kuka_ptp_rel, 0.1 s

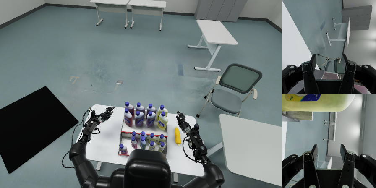R joints 41 -40 38 71 -19 4 4, 584 -284 260, 93 33 -16, 15 7 99, 54. L joints -50 35 -25 -42 20 -27 -7, 608 306 202, 85 -43 -31, 25 -21 95, 55. Camera -42 8 1223, 65 4 -76, 9 -100 3

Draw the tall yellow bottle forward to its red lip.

R: PTP_REL {A1 0.91, A2 -1.58, A3 -0.76, A4 3.04, A5 -2.51, A6 -2.20, A7 -1.07}
R: GRIP(54.3)
L: PTP_REL {A1 0.08, A2 2.81, A3 0.85, A4 -3.78, A5 2.75, A6 0.81, A7 -1.20}
L: GRIP(54.4)
